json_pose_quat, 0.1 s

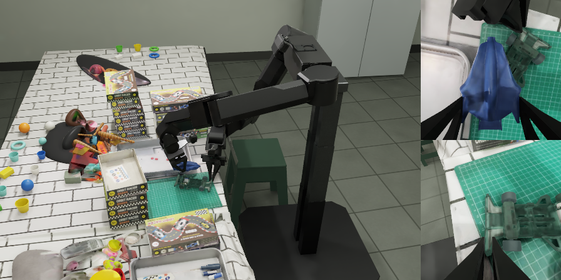R 381 153 17, 20 71 -67, 96 -27 0, 9. L 504 136 84, -31 -7 -95, -26 97 1, 66. Camera 545 1630 1222, -9 -82 -56, -99 11 0
{"right": {"position": [0.381, 0.153, 0.017], "rotation": [0.246, -0.729, -0.553, -0.321], "gripper": 0.009}, "left": {"position": [0.504, 0.136, 0.084], "rotation": [0.159, 0.130, -0.978, 0.016], "gripper": 0.066}}

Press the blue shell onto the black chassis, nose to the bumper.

{"right": {"position": [0.378, 0.153, 0.015], "rotation": [0.249, -0.729, -0.552, -0.320], "gripper": 0.003}, "left": {"position": [0.490, 0.151, 0.079], "rotation": [0.160, 0.011, -0.987, -0.004], "gripper": 0.052}}
